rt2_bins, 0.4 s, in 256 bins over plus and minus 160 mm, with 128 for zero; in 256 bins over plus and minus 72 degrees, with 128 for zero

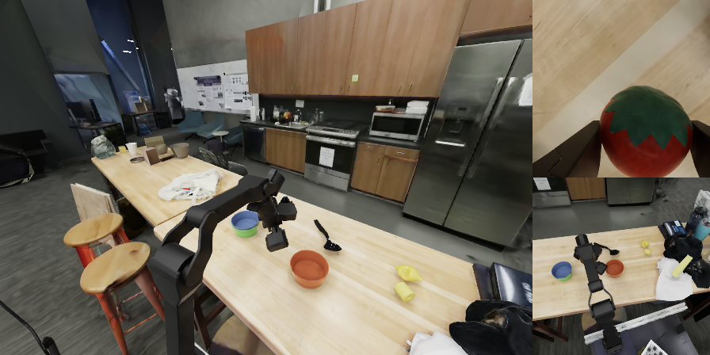R 422 -12 103, 39 -10 -92, -75 -61 -25, 38. Camera -45 -255 566, 77 46 -43, 50 -87 -4

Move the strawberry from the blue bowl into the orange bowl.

0 106 55 129 129 142 134 163
